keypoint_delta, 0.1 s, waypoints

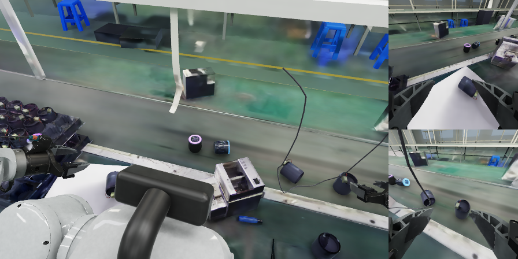R 536 624 415, -12 54 84, 99 5 11, 79. L -363 567 478, 54 58 61, 76 -2 -65, 79. Camera 774, 0 68 73, 100 0 0

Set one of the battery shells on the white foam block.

R525525555491519479489513495
